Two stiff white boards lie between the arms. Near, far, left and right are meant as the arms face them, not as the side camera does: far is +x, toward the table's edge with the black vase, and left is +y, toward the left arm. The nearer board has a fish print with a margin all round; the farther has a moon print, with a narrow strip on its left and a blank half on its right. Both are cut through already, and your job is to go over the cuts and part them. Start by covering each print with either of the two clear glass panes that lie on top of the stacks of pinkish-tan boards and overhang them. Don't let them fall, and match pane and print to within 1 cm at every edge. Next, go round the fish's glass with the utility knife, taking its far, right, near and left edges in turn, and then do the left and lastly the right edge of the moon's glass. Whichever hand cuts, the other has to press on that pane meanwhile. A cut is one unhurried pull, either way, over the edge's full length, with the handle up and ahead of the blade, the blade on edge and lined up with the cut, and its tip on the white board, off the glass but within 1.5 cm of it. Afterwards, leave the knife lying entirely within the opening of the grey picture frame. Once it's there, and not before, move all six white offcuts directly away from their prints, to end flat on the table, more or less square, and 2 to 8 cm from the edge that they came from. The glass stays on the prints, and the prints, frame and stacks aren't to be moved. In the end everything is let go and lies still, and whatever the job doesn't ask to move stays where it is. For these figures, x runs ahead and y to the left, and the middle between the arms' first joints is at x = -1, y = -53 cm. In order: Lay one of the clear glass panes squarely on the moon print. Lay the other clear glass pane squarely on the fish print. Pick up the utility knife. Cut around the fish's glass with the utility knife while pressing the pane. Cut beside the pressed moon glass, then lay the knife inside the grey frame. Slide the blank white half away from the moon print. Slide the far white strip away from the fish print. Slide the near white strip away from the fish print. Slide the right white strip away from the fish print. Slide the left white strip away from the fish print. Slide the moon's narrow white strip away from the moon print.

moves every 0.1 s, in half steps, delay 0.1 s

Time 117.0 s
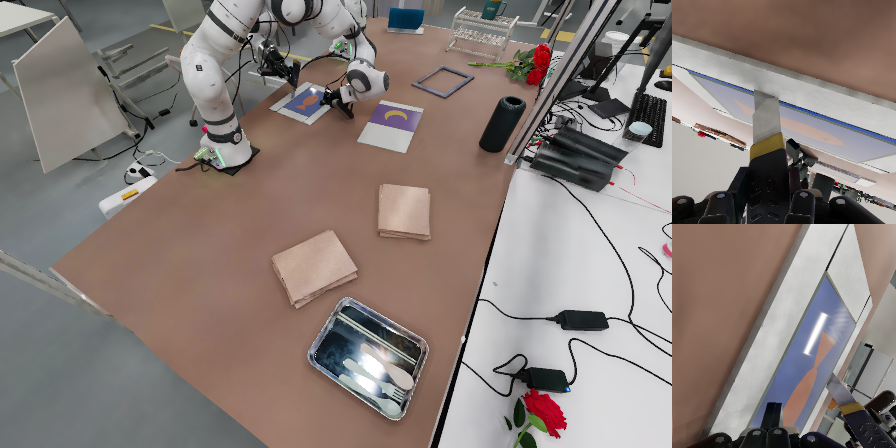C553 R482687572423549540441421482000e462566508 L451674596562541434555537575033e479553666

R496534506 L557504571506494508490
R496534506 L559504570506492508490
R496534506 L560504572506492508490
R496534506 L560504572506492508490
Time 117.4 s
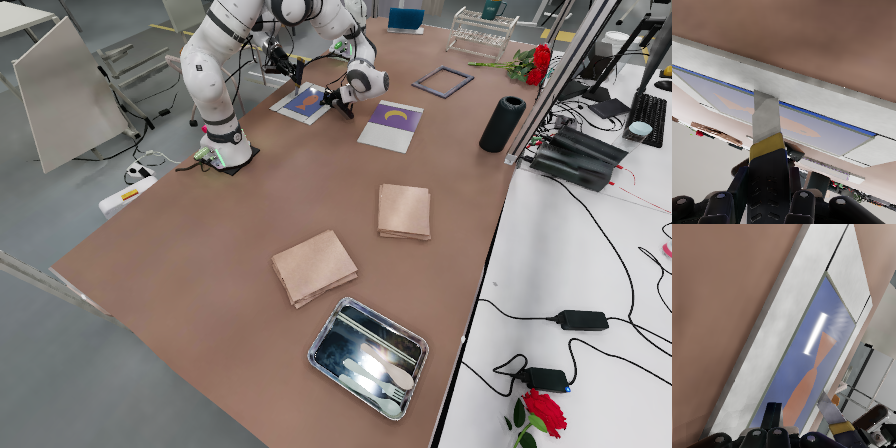C553 R482687572423549540441421482000e462566508 L455674602562541433556537574033e481549668

R496534506 L560504572506492508490
R496534506 L560504572506490508490
R496534506 L559504570506490508490
R496534506 L559504570505490507490
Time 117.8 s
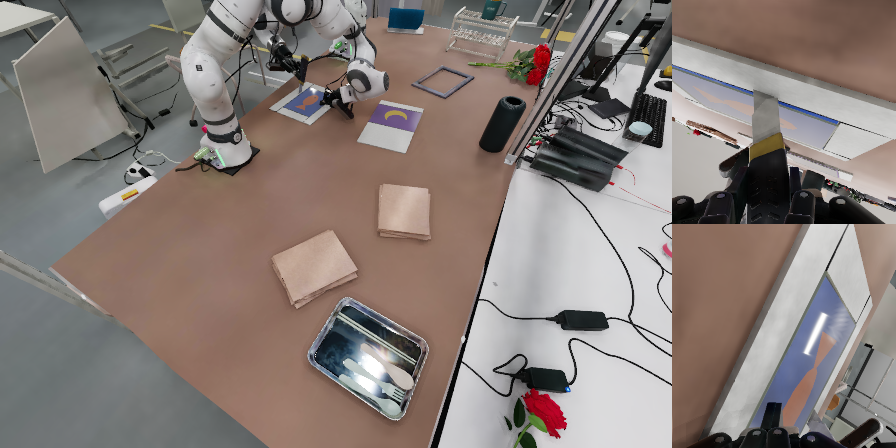C553 R482687572423549540441421482000e462566508 L460674608561542433556537574033e483547670

R496534506 L556502569505490507490
R496534506 L556500567505490507490
R496534506 L556500569506490508490
R496534506 L559500570506490508490
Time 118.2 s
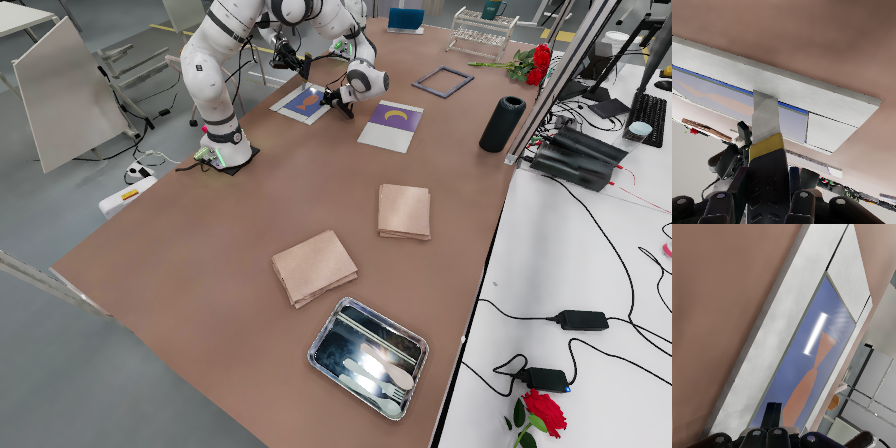C553 R482687572423549540441421482000e462566508 L463674614561542433556537574033e484544672

R496534506 L560498572505490507490
R496534506 L561496569505490507490
R496534506 L555476561507490506490
R496534506 L547456552507490506490
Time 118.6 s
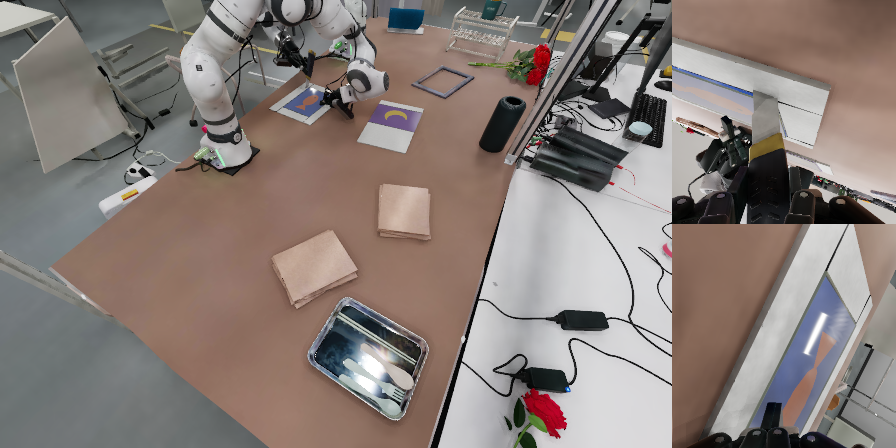C553 R482687572423549540441421482000e462566508 L468674621561542433556536574033e485542674

R496534506 L538448538507490506490
R496534506 L532446528507492506490
R496534506 L529460522506492504490
R496534506 L529474522506492504490
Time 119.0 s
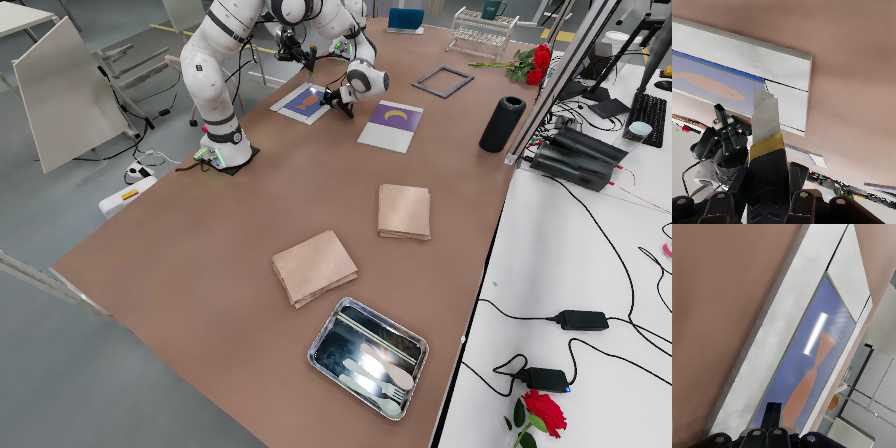C553 R482687572423549540441421482000e462566508 L469669624562543434556536575033e488538678

R496534506 L529488522506492504490
R496534506 L527494523506492504490
R496534506 L527496521506492504490
R496534506 L525496522506492504490
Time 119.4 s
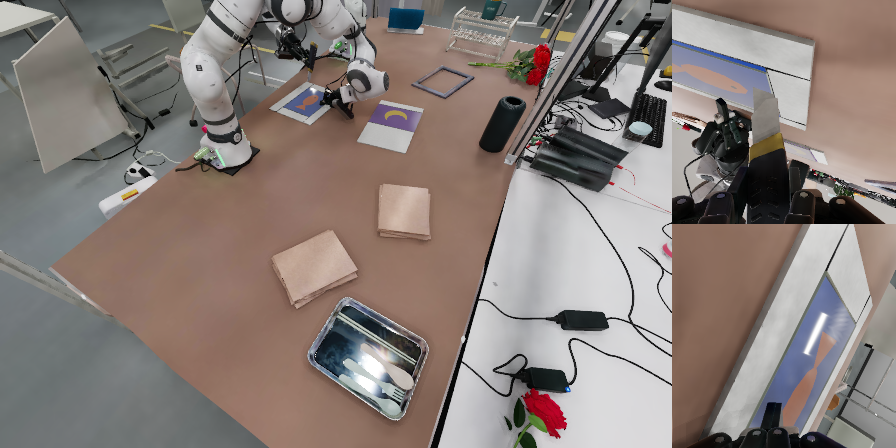C553 R482687572423549540441421482000e462566508 L470667625562543434555536575033e490536679

R496534506 L520492515504494505490
R496534506 L515490509
R496534506 L508492503
R496534506 L503496501
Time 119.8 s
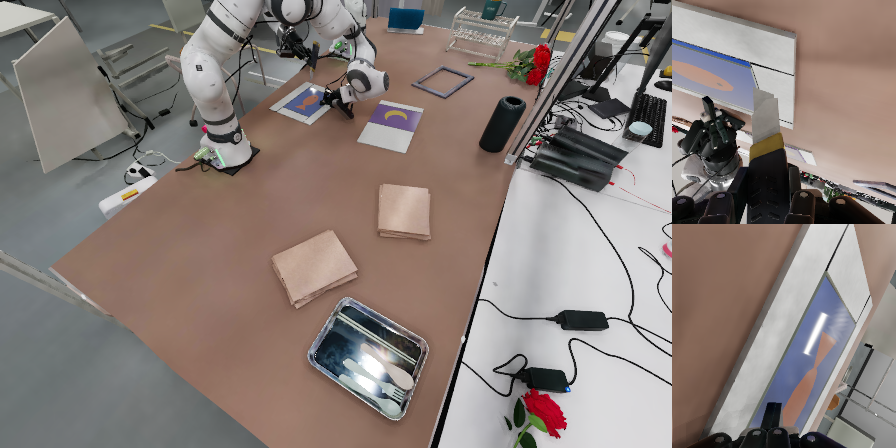C553 R482687572423549540441421482000e462566508 L473667627563545437552535578033e492535681

R496534506
R496534506 L497504499
R496534506 L497506499
R496534506 L497506499
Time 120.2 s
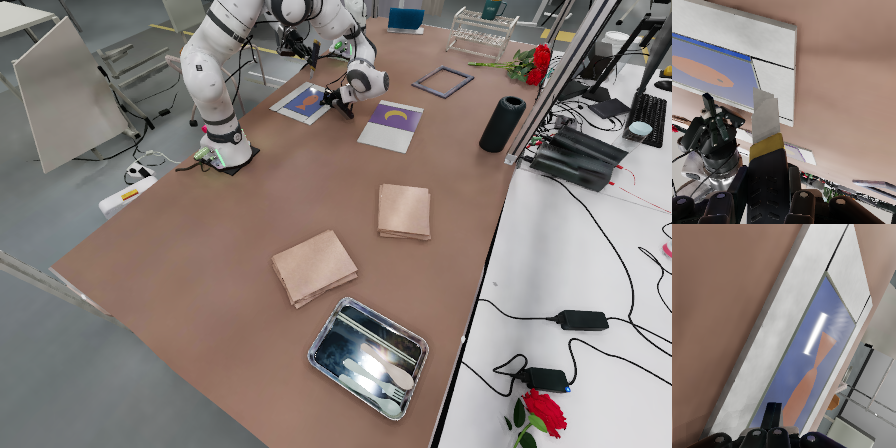C553 R482687572423549540441421482000e462566508 L473666627563546437552535578033e493533682

R496534506 L497506499
R496534506 L497506499
R496534506 L497506499
R496534506 L497506499
R496534506 L497506499
R496534506 L497506499
R496534506 L497506499
R496534506 L496504500
R496534506 L495502498
R496534506 L495500498
R496534506
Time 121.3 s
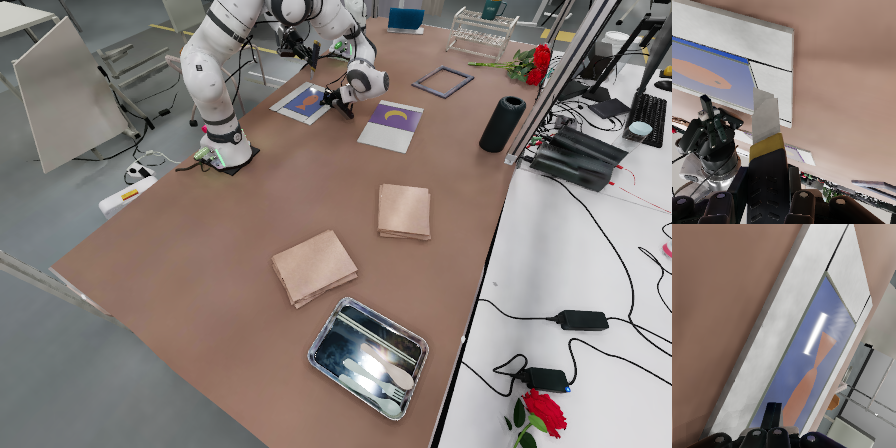C553 R482687572423549540441421482000e462566508 L473666627563546437552535578033e493534681

R496534506
R496534506
R496534506
R496534506
R496534506 L516488482498486501490
R496534506 L532478462496472502490
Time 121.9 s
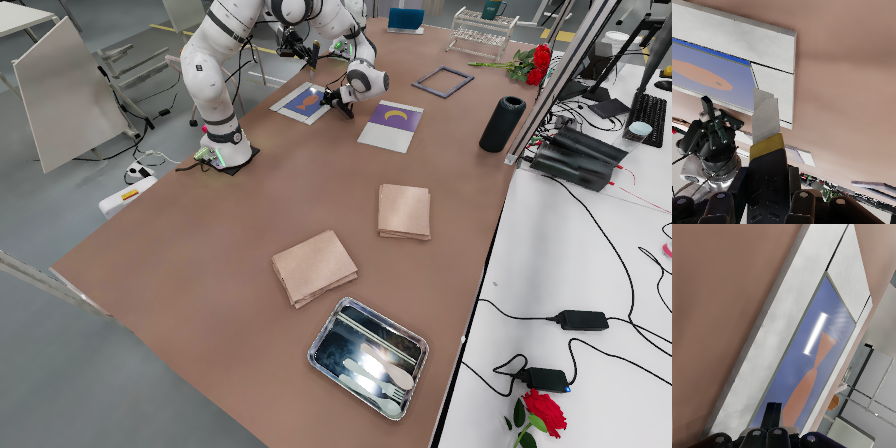C553 R482687572423549540441421482000e462566508 L473667627563546438552535578033e493534681

R496534506 L550468443496446502490
R496534506 L562462432495426504490
R496534506 L560470437497414503490
R496534506 L554482444499410503490
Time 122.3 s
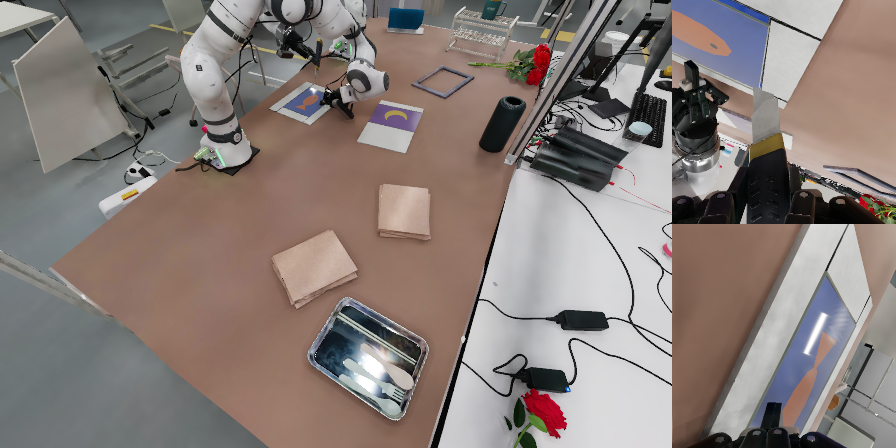C553 R482687572423549540441421482000e462566508 L480661620576545453530539587033e494535677

R496534506 L546496456501408502490
R496534506 L540506463502408499490
R496534506 L538512462502408499490
R496534506 L536516458502408499490
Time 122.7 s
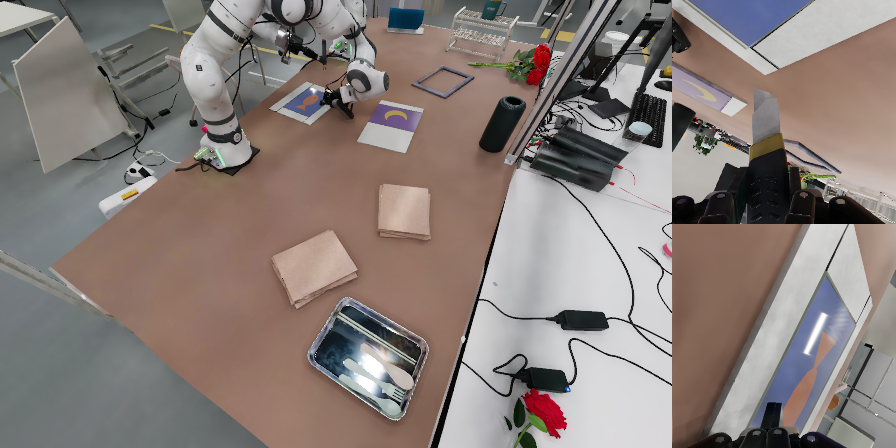C553 R482687572423549540441421482000e462566508 L489658612588546492488539591033e494541667

R496534506 L537520449502406499490
R496534506 L536522443502406499490
R496534506 L537538429503406501490
R496534506 L534554418503406501490
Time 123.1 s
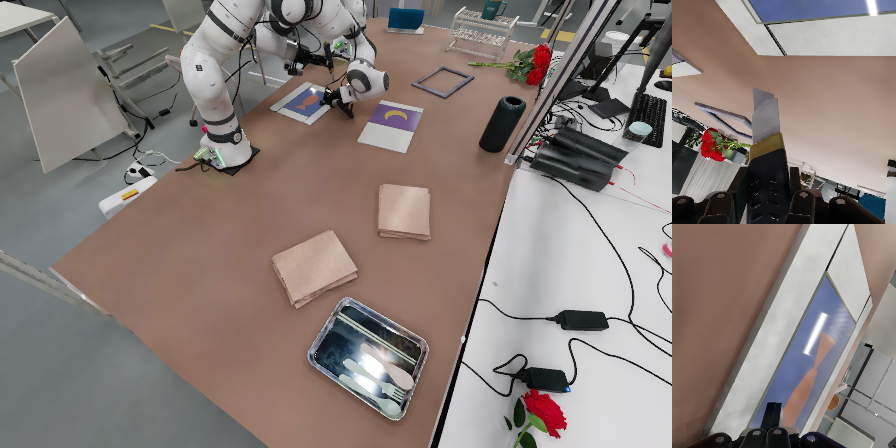C553 R482687572423549540441421482000e462566508 L496659605583546532449538577033e495553653

R496534506 L516562436503426501490
R496534506 L499562457503448501490
R496534506 L480550485502470499490
R496534506 L467532504501484497490
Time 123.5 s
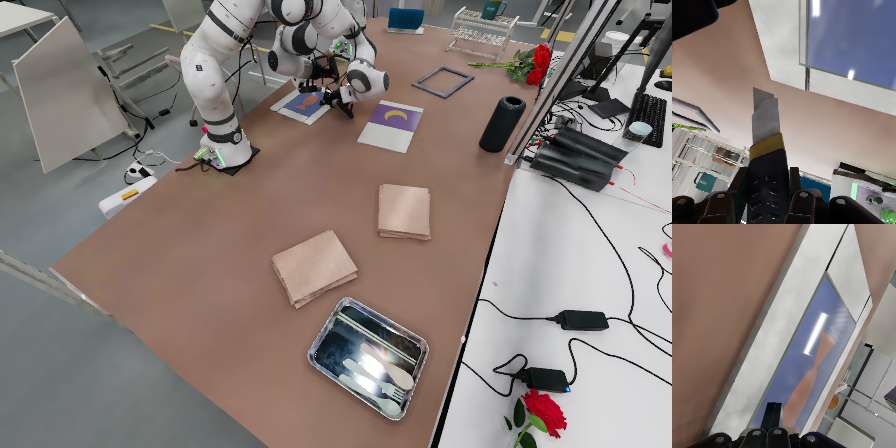C553 R482687572423549540441421482000e462566508 L501668596566547559425536555033e498569640

R496534506 L468510507499492498490
R496534506 L476498506
R496534506 L486492504
R496534506 L493492503499494498490
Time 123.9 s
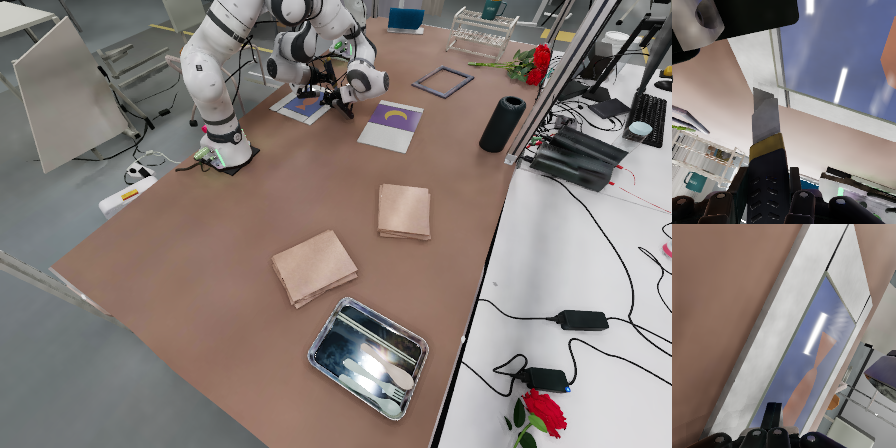C553 R482687572423549540441421482000e462566508 L498672596565546561424536554033e497574638

R496534506 L495492504500492500490
R496534506 L496494506500492500490
R496534506 L496494506500492500490
R496534506 L496496506499492498490
R496534506 L496496506500494500490
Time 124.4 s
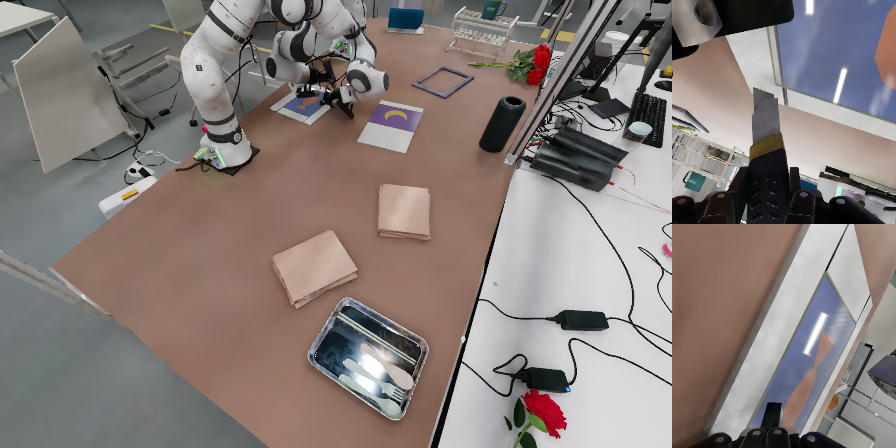C553 R482687572423549540441421482000e462566508 L497671597564546561424536553033e497574638

R496534506 L497500503
R496534506
R496534506 L499502503
R496534506
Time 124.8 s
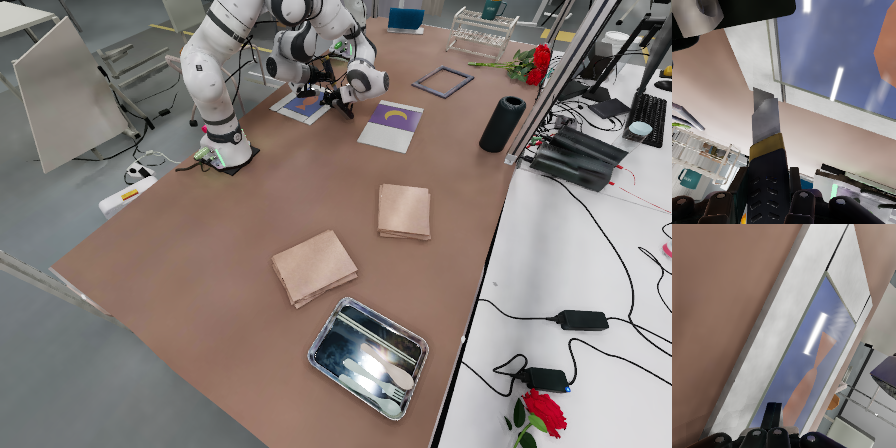C553 R482687572423549540441421482000e462566508 L496671597563546562423536552033e497574638

R496534506 L496502502
R496534506 L498502501
R496534506 L498502501
R496534506
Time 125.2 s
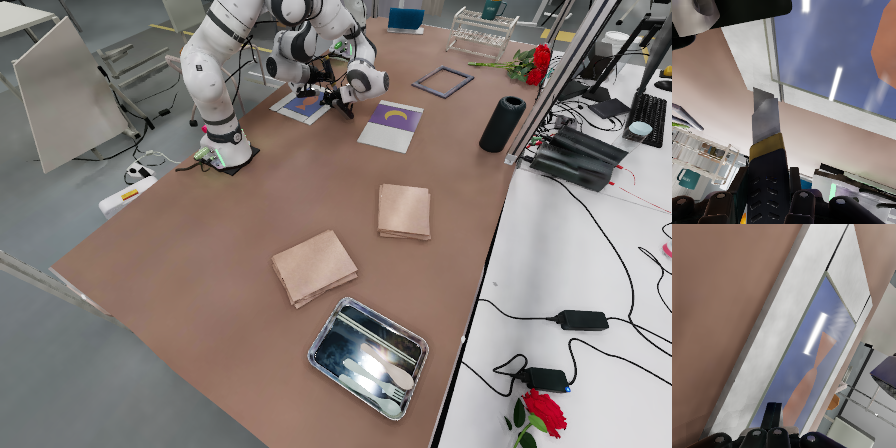C553 R482687572423549541441421482000e462566508 L496671597563546562422536552033e497574638

R496534506
R496534506
R496534506
R496534506
R496534506
R496534506
R496534506
R496534506 L500502500
R496534506 L500504500
R496534506 L499508503
R496534506 L496512502
R496534506 L495516502498502501490
R496534506 L495518502
R496534506 L485518505
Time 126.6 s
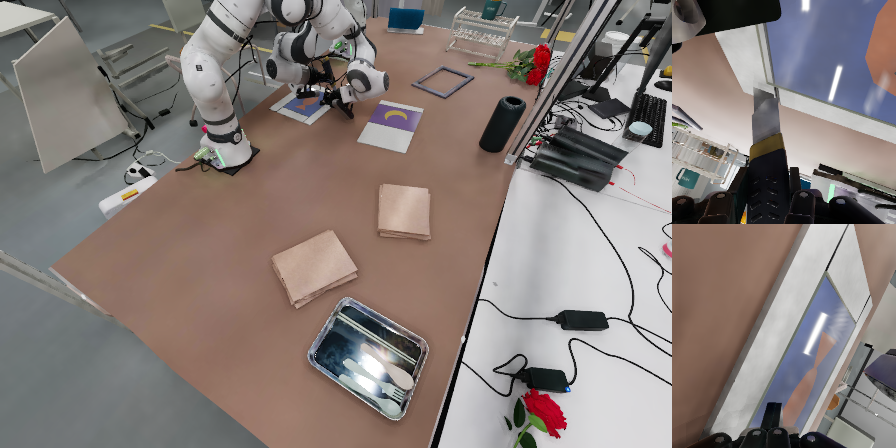C553 R482687572423549541441421482000e462566508 L496672598563546563422536552033e497575638

R496534506 L475518509
R496534506 L464516513
R496534506 L458514518
R496534506 L456510519
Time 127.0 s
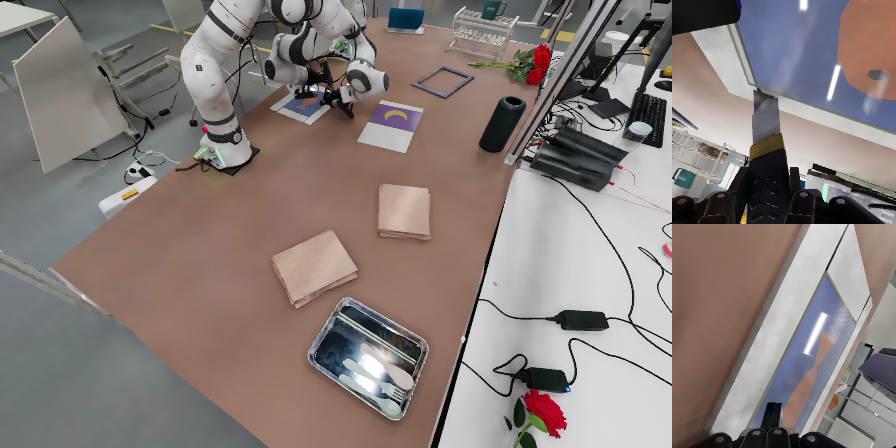C553 R482687572423549541441421482000e462566508 L493674600563546563422536552033e496576638

R496534506 L453510523
R496534506 L450510526
R496534506 L451510528
R496534506 L454510529
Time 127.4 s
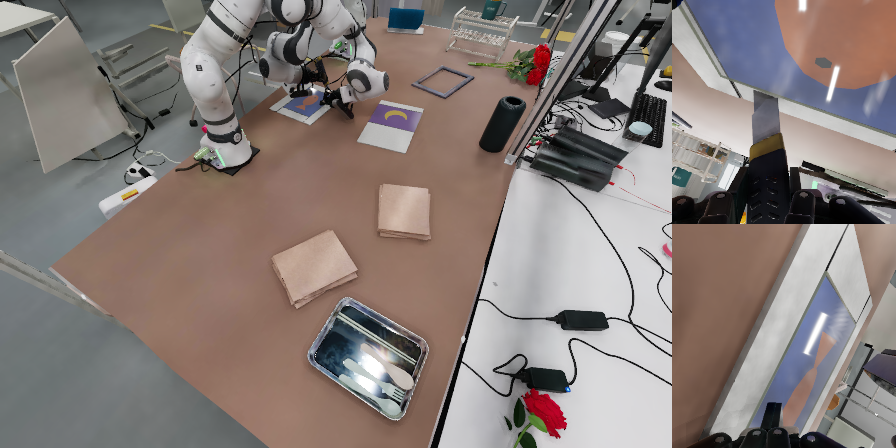C553 R482687572423549541441421482000e462566508 L486674603563546563422536552033e494576639

R496534506 L454508529
R496534506 L456508530
R496534506 L456508530
R496534506 L456508530
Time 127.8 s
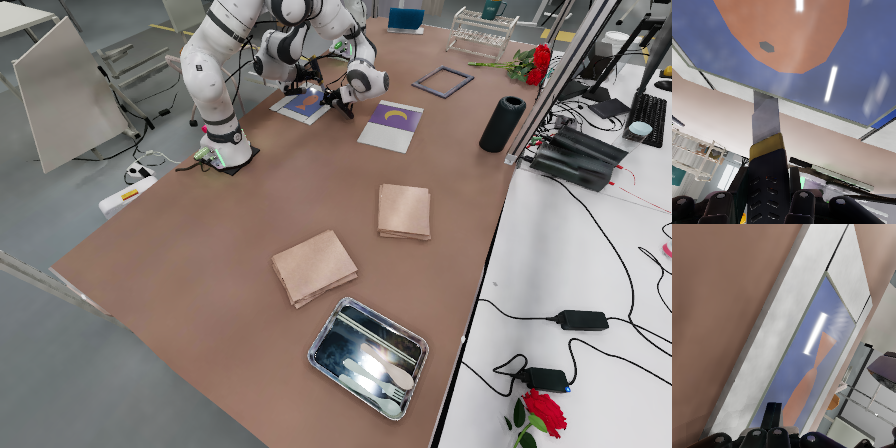C553 R482687572423549541441421482000e462566508 L480674608563546563422536551033e492576640

R496534506 L457510532
R496534506 L457508532
R496534506 L456508530
R496534506 L458506529
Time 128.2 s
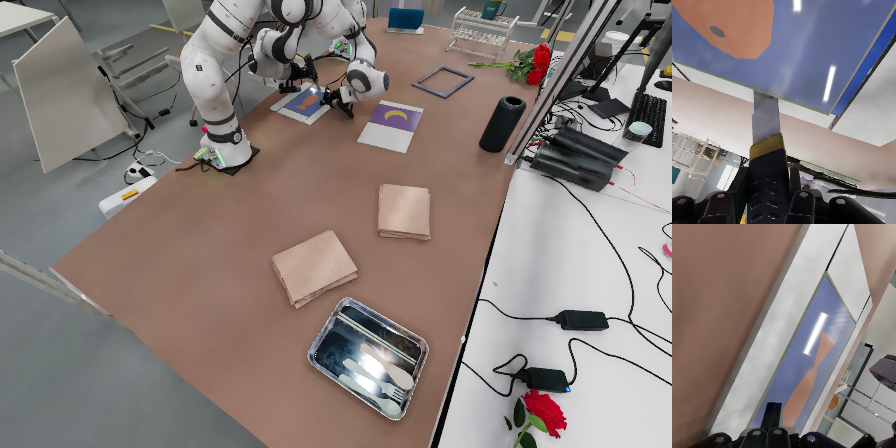C553 R482687572423549541441421482000e462566508 L473674612563546562422536552033e490576641

R496534506 L462506528502502504490
R496534506 L467500525504502509490
R496534506 L473496523507502512490
R496534506 L471496524505502511490
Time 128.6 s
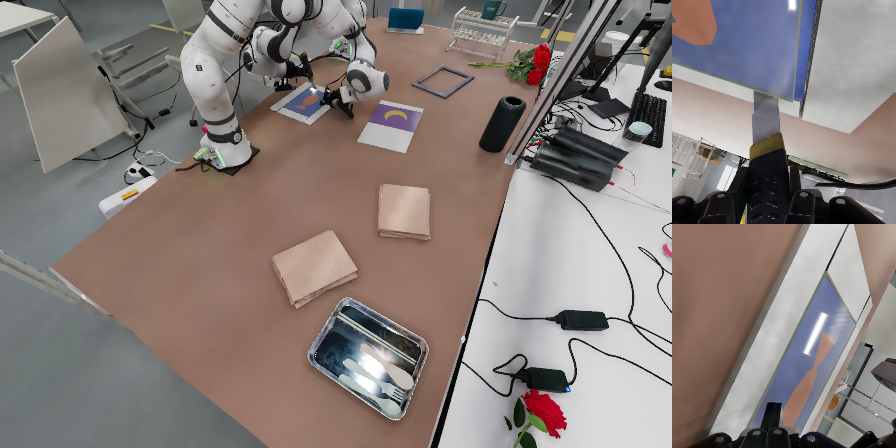C553 R482687572423549541441421482000e462566508 L468674616562547563422534552033e488576642

R496534506 L469496524503502507490
R496534506 L466496526501504506490
R496534506 L462496528
R496534506 L464480527497504499490
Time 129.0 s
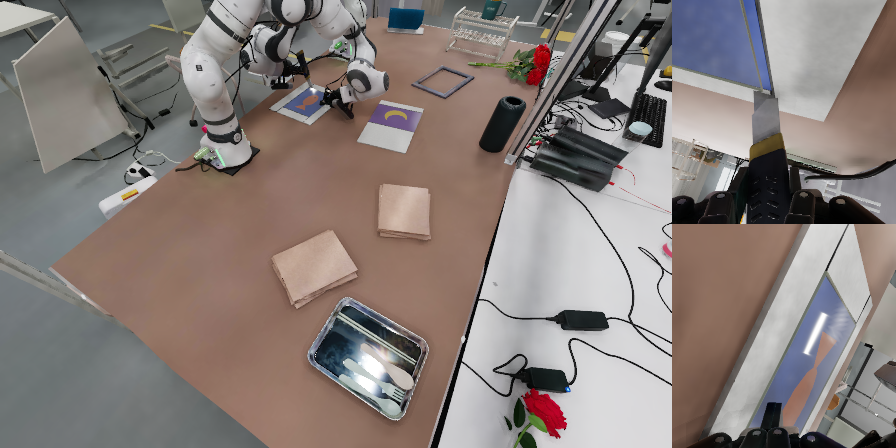C553 R482687572423549541441421482000e462566508 L463673620560547565420529553033e487576642

R496534506 L466466526494502496490
R496534506 L476458519493502494490
R496534506 L485456515493502494490
R496534506 L493464510494502496490
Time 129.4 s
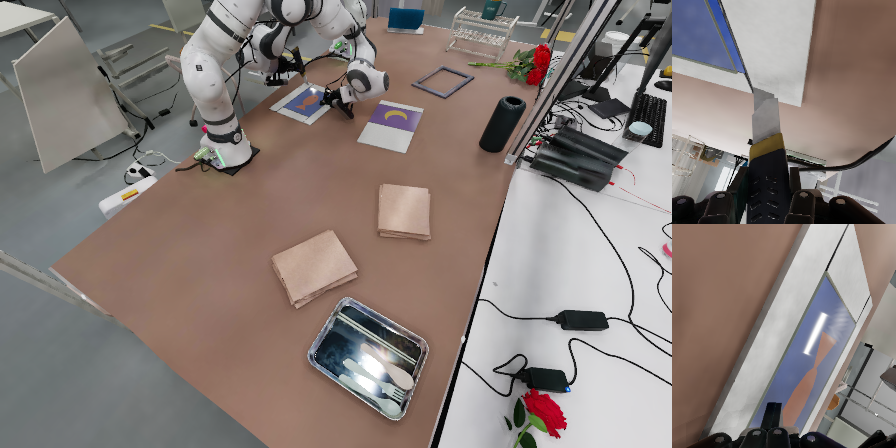C553 R482687572423549541441421482000e462566508 L458671623561547564421531553033e486576644

R496534506 L501474506497502497490
R496534506 L502482505
R496534506 L504488505
R496534506 L502490505
